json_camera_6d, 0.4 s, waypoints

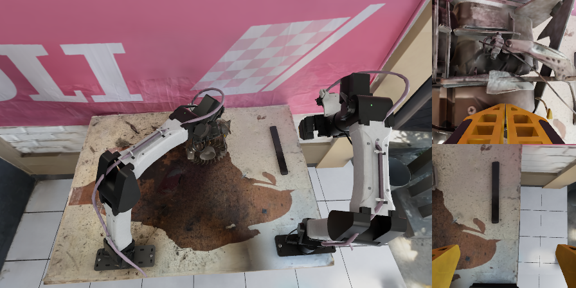R 326 -42 744, -1 12 99, 100 -9 2, 94. L -28 -43 902, 15 4 99, 95 -27 -13, 0. Camera 917, -2 -56 -83
{"right": {"position": [0.326, -0.042, 0.744], "rotation": [-0.091, -0.988, 0.122, 0.996, -0.089, 0.020], "gripper": 0.094}, "left": {"position": [-0.028, -0.043, 0.902], "rotation": [-0.264, -0.961, 0.080, 0.953, -0.272, -0.132], "gripper": 0.000}}

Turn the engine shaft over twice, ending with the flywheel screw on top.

{"right": {"position": [0.326, -0.042, 0.744], "rotation": [-0.091, -0.988, 0.121, 0.996, -0.089, 0.020], "gripper": 0.094}, "left": {"position": [-0.008, -0.031, 0.915], "rotation": [-0.249, -0.950, 0.188, 0.951, -0.277, -0.136], "gripper": 0.000}}
